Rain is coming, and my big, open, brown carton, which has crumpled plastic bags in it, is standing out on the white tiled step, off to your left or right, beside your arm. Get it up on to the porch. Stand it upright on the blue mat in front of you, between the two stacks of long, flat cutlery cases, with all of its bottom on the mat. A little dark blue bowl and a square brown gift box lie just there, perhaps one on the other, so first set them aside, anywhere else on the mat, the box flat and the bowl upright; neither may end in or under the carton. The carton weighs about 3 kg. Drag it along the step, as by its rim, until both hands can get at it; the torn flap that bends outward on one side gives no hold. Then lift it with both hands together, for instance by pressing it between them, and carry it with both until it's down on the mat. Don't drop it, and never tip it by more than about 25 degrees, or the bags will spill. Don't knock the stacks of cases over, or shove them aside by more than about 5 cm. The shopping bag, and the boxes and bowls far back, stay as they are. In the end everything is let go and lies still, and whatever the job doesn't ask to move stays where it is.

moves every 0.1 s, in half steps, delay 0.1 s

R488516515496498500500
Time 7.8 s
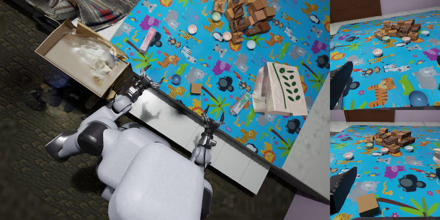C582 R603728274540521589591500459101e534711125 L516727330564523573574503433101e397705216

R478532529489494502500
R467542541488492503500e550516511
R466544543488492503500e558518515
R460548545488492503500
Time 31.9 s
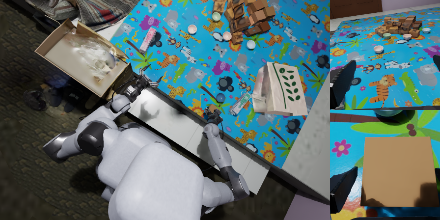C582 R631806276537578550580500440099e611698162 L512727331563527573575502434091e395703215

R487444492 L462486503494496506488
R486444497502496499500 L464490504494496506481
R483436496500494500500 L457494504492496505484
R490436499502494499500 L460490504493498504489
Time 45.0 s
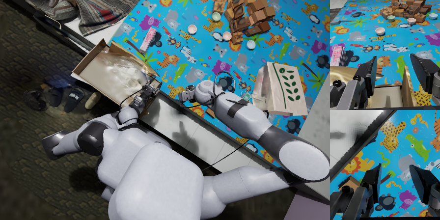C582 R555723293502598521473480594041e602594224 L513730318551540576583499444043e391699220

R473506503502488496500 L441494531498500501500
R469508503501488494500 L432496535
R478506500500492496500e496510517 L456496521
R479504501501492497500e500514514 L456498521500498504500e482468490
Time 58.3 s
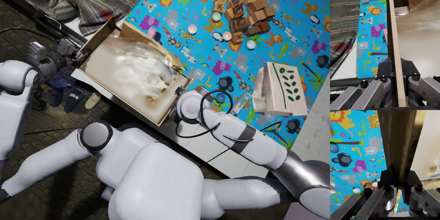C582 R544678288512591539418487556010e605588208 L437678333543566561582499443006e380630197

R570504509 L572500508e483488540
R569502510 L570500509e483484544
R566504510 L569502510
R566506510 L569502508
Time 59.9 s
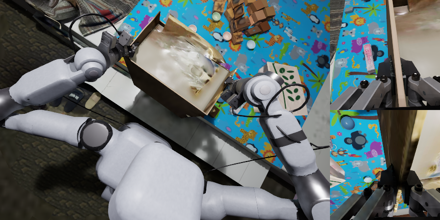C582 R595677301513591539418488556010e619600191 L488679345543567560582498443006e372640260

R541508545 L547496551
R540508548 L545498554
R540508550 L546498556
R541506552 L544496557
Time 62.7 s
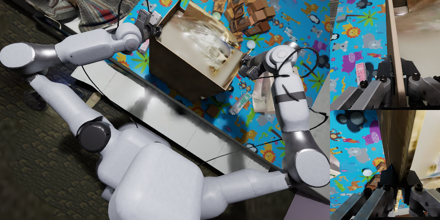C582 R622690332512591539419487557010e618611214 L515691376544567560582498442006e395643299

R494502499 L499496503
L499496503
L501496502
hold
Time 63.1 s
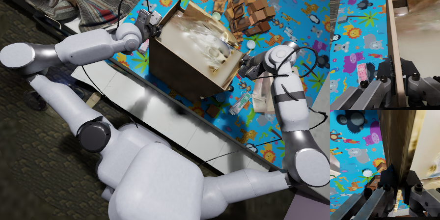C582 R622690332512592538419487557010e618611214 L515691376543566561582499442005e395643300

hold
R500504500 L500500500
R500508500 L500504500
R498510501 L500510500
R498514501 L502512499
R499514498 L501514497
R498514497 L498514497
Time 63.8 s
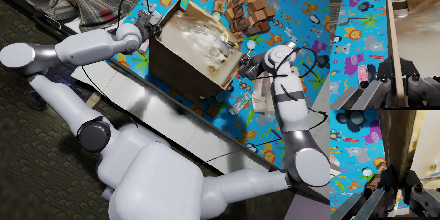C582 R622690332513591539419487557010e618611214 L515691377544565562582500443005e395643300

R498512497498500501521 L498514497497500502526
R498512497498500501521 L500514496497500502526
R498514494496500500517 L497518492497500502520
R502522489496500500505 L492528491495500503506
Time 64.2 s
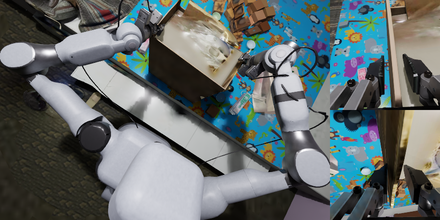C582 R621689333512591540419486557027e618610214 L516689378545564563582499442026e395643300

R503518491 L493524493495500503500
R503512493 L495516496
R502506496 L499508498
R497470488504500495506 L492472491505500497506
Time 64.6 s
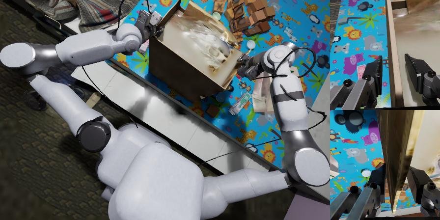C582 R621691332512591539419487557029e618610214 L515691377544566561582499442029e395643299

R493434478509500492506 L485436484510500493506
R489414472513500491512 L477412479515500490512
R487418468516498492509 L476412478515500490510
R489430454515498490523 L460424476515500490524
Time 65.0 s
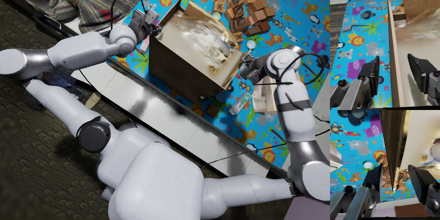C582 R621680328517588545419487557039e619607205 L511680374546560566582499443039e389643293

R494436442513498491519 L451432472515500490519
R492450448510498493522 L454448477512500492522
R496460460510498493513 L468458480510502493513
R494480480505498497507 L483476489505502497507
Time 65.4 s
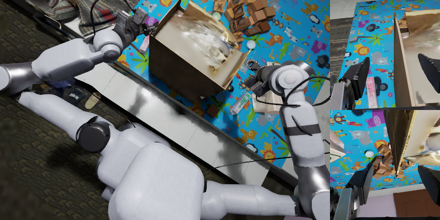C582 R620668316522582553417487555068e622605191 L502668369550550571582500443068e381644281

R496492493 L495490496
R497496499 L503494498
L502494499
L502494499
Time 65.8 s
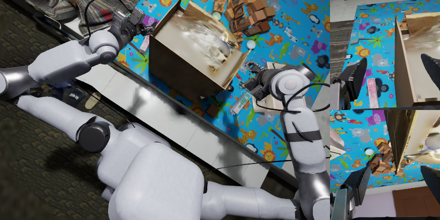C582 R620667315522582553417487555069e622605188 L501667369550550571582500443069e379645279

hold
hold
hold
hold
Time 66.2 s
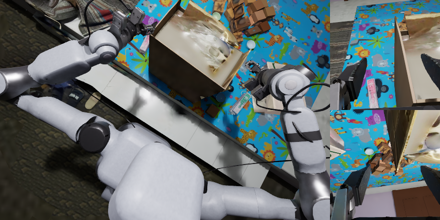C582 R620666315522582553417487555069e622605188 L501667368550549571582500442069e379645279

hold
hold
hold
hold
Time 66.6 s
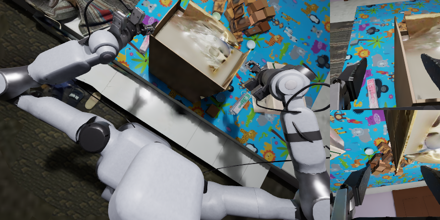C582 R620666315522582553417487555069e622605188 L501666368550549571582500442069e379645279

hold
hold
hold
hold
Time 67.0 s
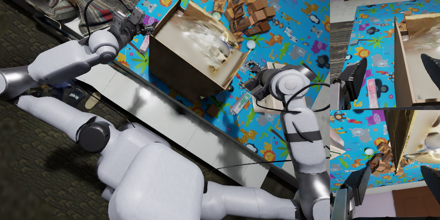C582 R620666315522582553417487555069e622605188 L501666368550549571582500442069e379645279

hold
hold
hold
hold
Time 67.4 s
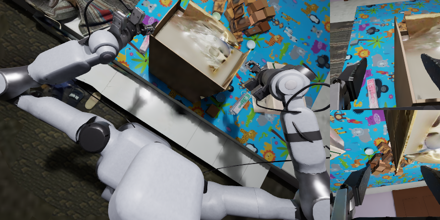C582 R620666315522582553417487555069e622605188 L501666368550549571582500442069e379645279

done
